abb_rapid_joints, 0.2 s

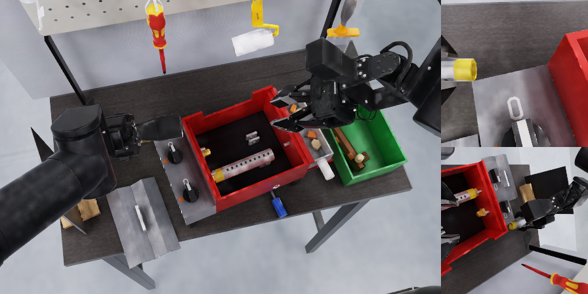R joints -32 -55 46 -109 -31 35 40, 463 -146 258, 26 69 -68, 95 -29 6, 36. L joints -62 23 -101 -63 12 29 -28, 567 129 77, 36 -15 -92, -92 8 -37, 26. Camera 142 44 953, 38 -10 -92, -25 -97 0
T_ROB_R: MoveAbsJ [-31.6,-55.4,46.2,-109.0,-31.1,34.5,39.9], vmax, fine, tool0;
T_ROB_R: g_MoveTo 36.0;
T_ROB_L: MoveAbsJ [-62.2,23.0,-100.6,-63.4,12.0,29.2,-27.9], vmax, fine, tool0;
T_ROB_L: g_MoveTo 25.9;

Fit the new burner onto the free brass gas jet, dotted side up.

T_ROB_R: MoveAbsJ [-24.3,-56.7,39.0,-113.6,-37.0,34.8,32.3], vmax, fine, tool0;
T_ROB_R: g_MoveTo 37.3;
T_ROB_L: MoveAbsJ [-62.2,29.1,-95.8,-73.4,17.2,33.7,-24.5], vmax, fine, tool0;
T_ROB_L: g_MoveTo 0.0;
